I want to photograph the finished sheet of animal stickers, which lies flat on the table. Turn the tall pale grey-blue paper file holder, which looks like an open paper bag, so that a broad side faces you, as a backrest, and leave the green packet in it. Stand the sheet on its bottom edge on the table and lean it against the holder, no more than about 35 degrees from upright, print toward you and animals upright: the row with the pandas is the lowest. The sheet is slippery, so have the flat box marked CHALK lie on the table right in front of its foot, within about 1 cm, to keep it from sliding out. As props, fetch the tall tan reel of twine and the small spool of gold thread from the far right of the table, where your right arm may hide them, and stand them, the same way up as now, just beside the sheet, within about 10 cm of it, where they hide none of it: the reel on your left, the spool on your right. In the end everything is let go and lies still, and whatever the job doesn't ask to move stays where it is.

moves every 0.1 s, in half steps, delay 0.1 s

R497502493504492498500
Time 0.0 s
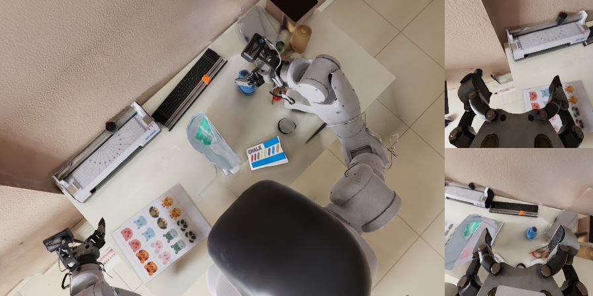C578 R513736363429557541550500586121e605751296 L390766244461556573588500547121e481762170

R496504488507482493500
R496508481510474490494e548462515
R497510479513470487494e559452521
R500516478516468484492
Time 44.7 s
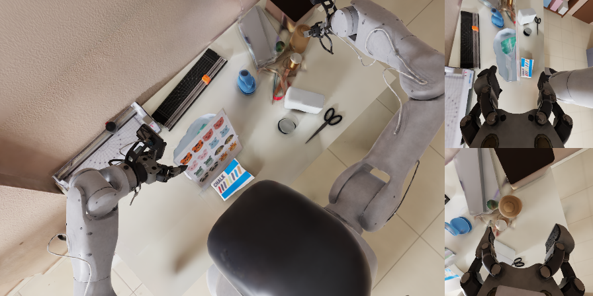C578 R583772412486591539594500534110e611675320 L461737292566560546570472435078e424717186

L445476456500490500500e483468440
L464486471500492500500e488470458
L463490470501492503500
L459488457500492500500
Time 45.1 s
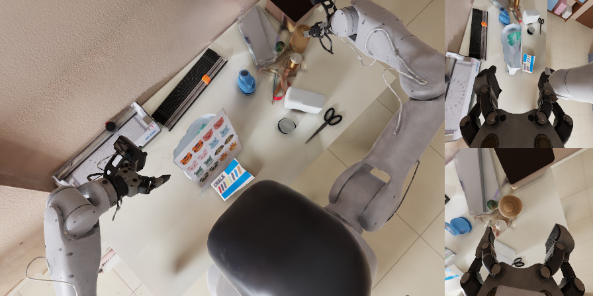C578 R583772412486591539594500534110e611675320 L452734284563560549574472439079e421712176

L444486450500488500500
L462490467502490501500
L465490466502492501500
L457488456500490500500
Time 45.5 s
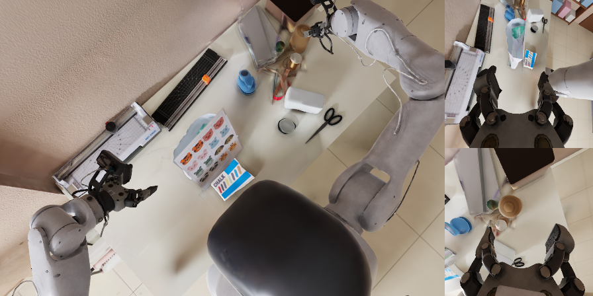C578 R583772412486591539594500534110e611675320 L444732276560559553578472444079e421709166

L448486452500488500500
L463490465502492501500
L470492473502492501500
L474490475500494500500
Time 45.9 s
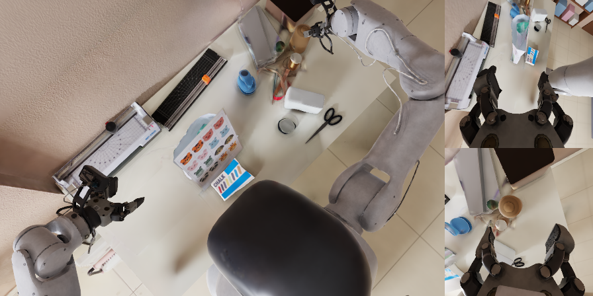C578 R583772412486591539594500534110e611675320 L435730268556559558582472449079e422706158

L474490475500494500500
L477492480
L481494485500496500500
L485496487
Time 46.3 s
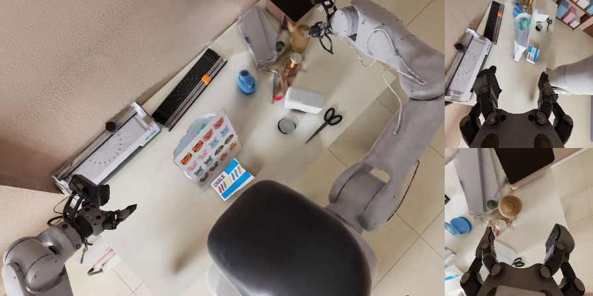C578 R583772412486591539594500534110e611675320 L431729264555560559583472452079e422704154

L486496488500496500500e503484485
L487496491e503484485
L488496489502496501500
L490496490
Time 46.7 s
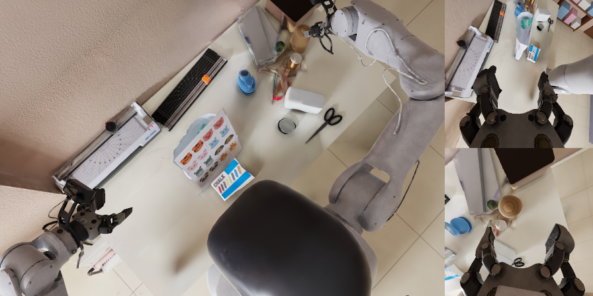C578 R583772412486591539594500534110e611675320 L428728262553559561584472454079e423702152

L491498492
L497496498
L498496499
hold
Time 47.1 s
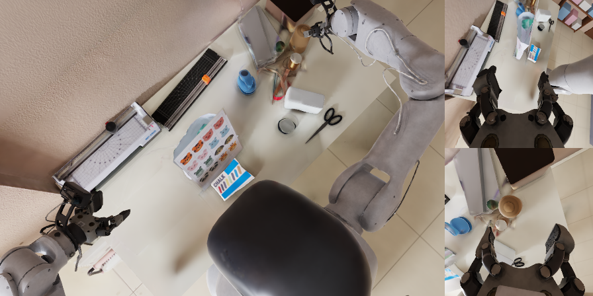C578 R583772412486591539594500534110e611676320 L428728261553559561584472454079e423702150

hold
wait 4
R482518498
R463536494
R461556497500500500494
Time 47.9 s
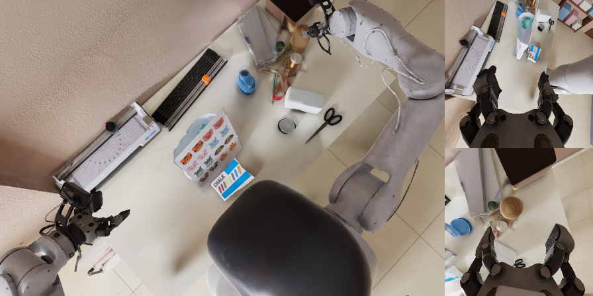C578 R579775412486591540594500534110e609677322 L428728261553559561584472454079e423702150

R469564506500498500494
R480562511
R491538506
R494530508
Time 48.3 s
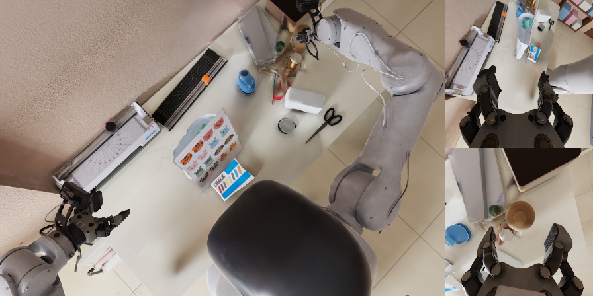C578 R575786413485591539594501534104e603682326 L428728261553559561584472454079e423701150

R493530514
R497532512
R498528511
R496520509
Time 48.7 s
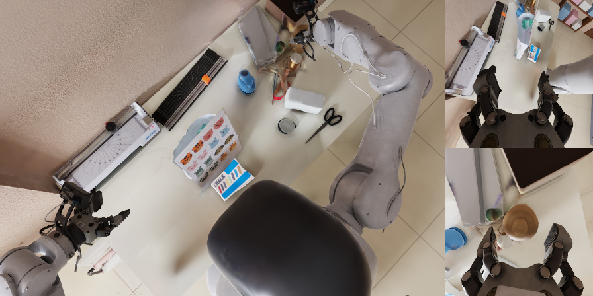C578 R574791416485591539594501534104e599686328 L428728261553559561584472454079e423701150

R496516507
R497514505
R498512506
R497512505
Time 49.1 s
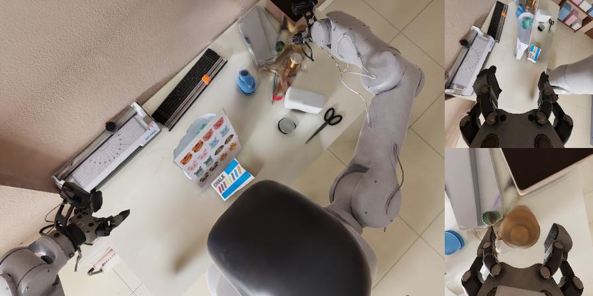C578 R573794417485591539594500534104e596689329 L428728261553559561584472454079e423701150

R497510505
R497510505
R497506505501500498460
R497502501501500498460
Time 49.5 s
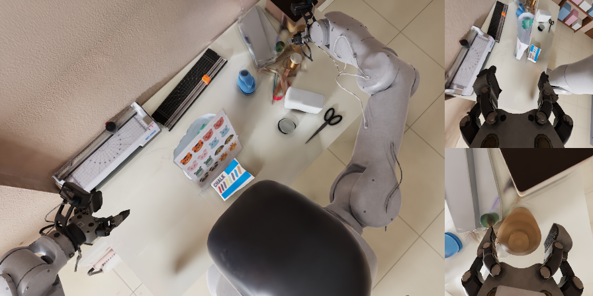C578 R573796417486591539594500534092e595690330 L428728261553559561584472454079e423701150

R497500501500500500460e506506499
R497500501500500500473e508506498
R500500500500502500477
R502500501500500500477
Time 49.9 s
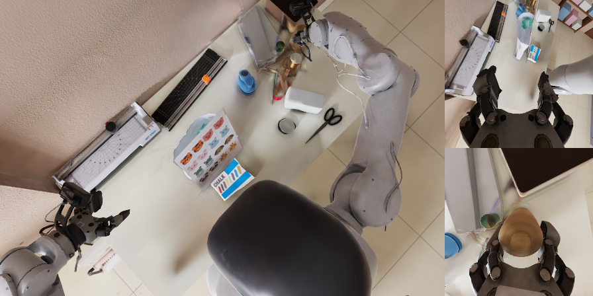C578 R573796418486591540594500534069e595691330 L428728261553559561584472454079e423701150

R500500500500500500477
hold
hold
hold
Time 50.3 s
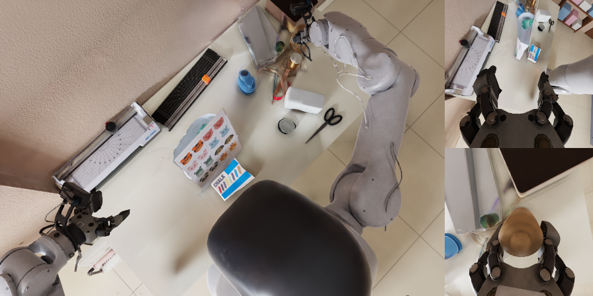C578 R573796418486591540594500534069e595691330 L428728261553559561584472454079e423701150

hold
hold
R501472498
R499442497
R495406497
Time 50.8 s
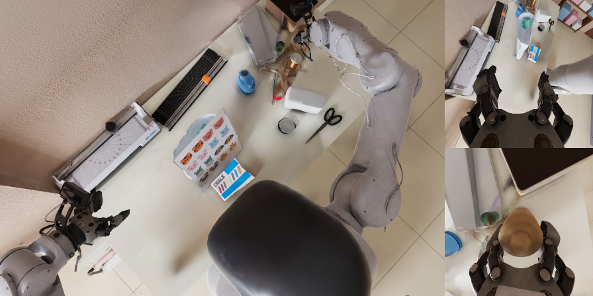C578 R573791417487591539594499534069e599687328 L428728261553559561584472454079e423701150

R492388494
R481404475502490504490
R472428456502478504490e576488460
R466462440499474504490e576510460
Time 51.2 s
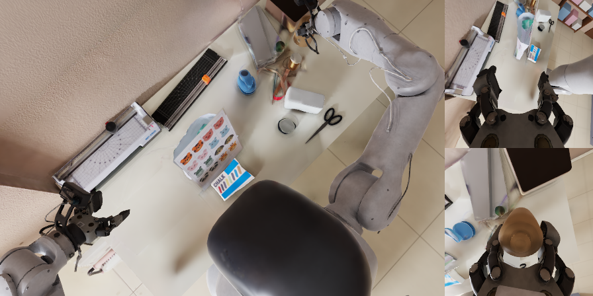C578 R572774411486591538591497542069e609680323 L428728261553559561584472454079e423701150

R458480437500474507490
R464488442499476504490
R466490443499474504490
R466490440501472503490
